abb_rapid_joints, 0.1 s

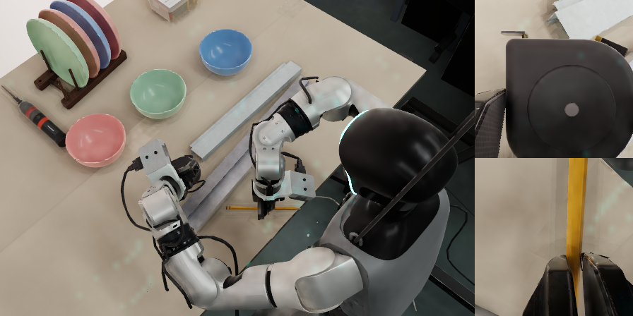R joints -102 -22 86 10 -15 -54 66, 203 21 46, -2 -3 -100, -67 74 -1, 6. L joints -63 48 -15 16 -58 76 -23, 366 99 95, 38 -66 -65, -52 -73 44, 58. Camera -67 399 1026, 35 -37 -86, -73 -68 0
T_ROB_R: MoveAbsJ [-101.6,-22.0,86.2,9.6,-14.5,-54.1,66.0], vmax, fine, tool0;
T_ROB_R: g_MoveTo 5.8;
T_ROB_L: MoveAbsJ [-62.9,47.9,-14.9,15.8,-57.5,76.1,-23.4], vmax, fine, tool0;
T_ROB_L: g_MoveTo 57.9;

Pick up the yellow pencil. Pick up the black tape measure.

T_ROB_R: MoveAbsJ [-100.6,-12.7,75.8,23.0,-36.4,-85.4,53.2], vmax, fine, tool0;
T_ROB_R: g_MoveTo 0.0;
T_ROB_L: MoveAbsJ [-57.0,48.1,-8.0,12.0,-62.8,73.6,-25.0], vmax, fine, tool0;
T_ROB_L: g_MoveTo 16.9;
